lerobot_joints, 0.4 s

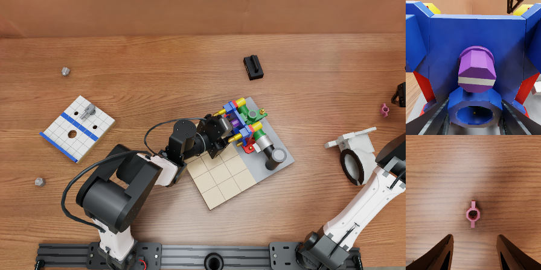R joints -40 149 148 -76 -9 -38, 440 -576 95, 26 -3 -96, -1 -100 3, 44. L joints -30 110 37 56 29 9, 342 -51 98, 46 -85 -27, -88 -48 0, 44. Camera 25 33 888, 36 0 -93, 0 -100 0
{"right_j1.pos": -39.9, "right_j2.pos": 149.0, "right_j3.pos": 147.9, "right_j4.pos": -76.1, "right_j5.pos": -8.9, "right_j6.pos": -37.9, "right_grip.pos": 47, "left_j1.pos": -29.6, "left_j2.pos": 110.3, "left_j3.pos": 36.6, "left_j4.pos": 56.0, "left_j5.pos": 29.3, "left_j6.pos": 9.0, "left_grip.pos": 47}

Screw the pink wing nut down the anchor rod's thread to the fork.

{"right_j1.pos": -39.9, "right_j2.pos": 149.6, "right_j3.pos": 145.3, "right_j4.pos": -74.2, "right_j5.pos": -9.0, "right_j6.pos": -36.2, "right_grip.pos": 48, "left_j1.pos": -29.6, "left_j2.pos": 110.3, "left_j3.pos": 36.6, "left_j4.pos": 56.0, "left_j5.pos": 29.3, "left_j6.pos": 9.0, "left_grip.pos": 0}
